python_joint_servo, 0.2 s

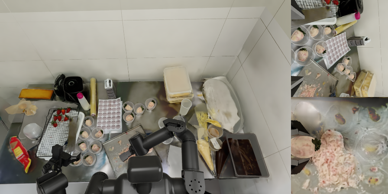R joints -90 -6 108 -117 -46 72 30, 272 47 30, 0 0 -100, 84 54 0, 45. L joints 34 26 76 -152 25 71 -68, 253 438 257, 76 -30 -57, -37 -93 0, 107. Camera -84 -7 1345, 55 -1 -83, -1 -100 0
right.servo_j([-1.571, -0.113, 1.892, -2.043, -0.796, 1.261, 0.524])
right.gripper.move(0.045)
left.servo_j([0.586, 0.450, 1.322, -2.650, 0.441, 1.241, -1.190])
left.gripper.move(0.107)

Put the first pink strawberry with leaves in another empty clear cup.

right.servo_j([-1.632, -0.133, 1.830, -2.096, -0.841, 1.299, 0.560])
right.gripper.move(0.043)
